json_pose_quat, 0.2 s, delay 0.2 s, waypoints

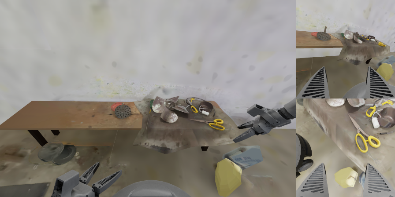R 502 -519 101, 26 31 -91, 75 -66 -1, 119. L 296 200 116, 79 -42 -45, -36 -91 22, 119. Base. Camera 43 25 690, 81 -1 -58, 0 -100 1
{"right": {"position": [0.502, -0.519, 0.101], "rotation": [0.090, -0.893, -0.400, -0.186], "gripper": 0.119}, "left": {"position": [0.296, 0.200, 0.116], "rotation": [0.188, 0.846, -0.103, 0.487], "gripper": 0.119}, "base": [0.000, 0.000, 0.000]}

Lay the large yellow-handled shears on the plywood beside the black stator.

{"right": {"position": [0.502, -0.520, 0.100], "rotation": [0.089, -0.893, -0.401, -0.185]}, "left": {"position": [0.296, 0.201, 0.115], "rotation": [0.187, 0.848, -0.100, 0.486]}, "base": [0.019, 0.008, -0.002]}
